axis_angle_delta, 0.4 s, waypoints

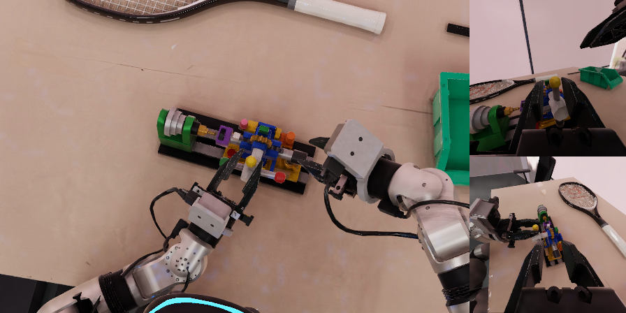R 317 -71 190, 29 80 -52, 95 -32 3, 27. L 302 9 139, 91 -34 24, -34 -94 -5, 27. Camera 81 -19 936, 27 6 -96, 22 -98 0

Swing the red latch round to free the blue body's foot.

right position: 0.0 0.0 0.0; rotation: -0.34 0.57 -0.75 0.1; gripper: 2.8
left position: -2.6 2.1 -0.3; rotation: 0.23 0.97 0.07 2.1; gripper: 2.7
